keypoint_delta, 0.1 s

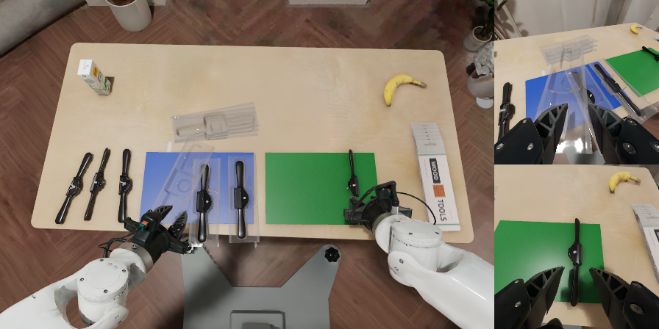R 282 784 143, -1 84 54, 100 0 2, 42. L -181 743 107, 30 70 65, 92 -3 -39, 31. Camera 854, -1 96 29, 100 1 0

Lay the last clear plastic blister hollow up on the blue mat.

R500500500496500500505500500 L511504485472500518476499500
